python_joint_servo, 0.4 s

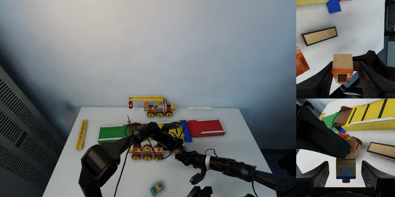R joints 23 75 -16 -61 -37 -100, 213 -73 124, 43 76 -49, 44 -64 -62, 55. L joints -39 100 -68 -50 45 4, 244 -56 141, -2 -64 -77, -21 -75 63, 42. Camera -112 80 872, 70 2 -72, 1 -100 -1
right.servo_j([0.402, 1.316, -0.287, -1.071, -0.648, -1.743])
right.gripper.move(0.055)
left.servo_j([-0.681, 1.743, -1.189, -0.864, 0.777, 0.065])
left.gripper.move(0.042)

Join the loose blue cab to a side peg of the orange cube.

right.servo_j([0.438, 1.354, -0.289, -0.957, -0.648, -1.839])
left.servo_j([-0.679, 1.736, -1.197, -0.865, 0.764, 0.070])
left.gripper.move(0.000)
